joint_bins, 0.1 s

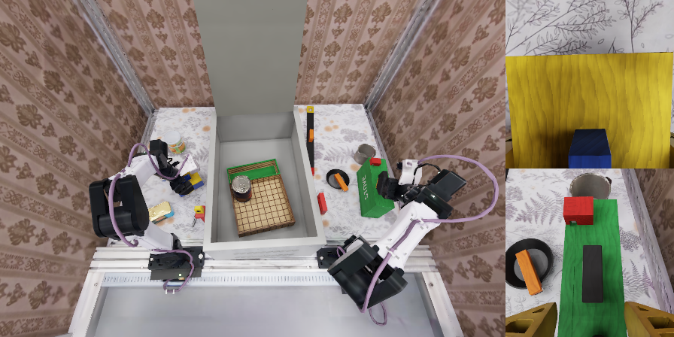R joints -53 53 46 -48 -30 -35, 214 -441 176, 70 -8 -71, -12 -99 -1, 44. L joints 7 92 54 -44 19 66, 296 304 41, 17 -29 -94, -84 -54 1, 74. Camera -108 3 845, 50 3 -87, 0 -100 -3

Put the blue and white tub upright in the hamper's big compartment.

128 128 128 128 128 128 119 130 120 139 113 128 130 92
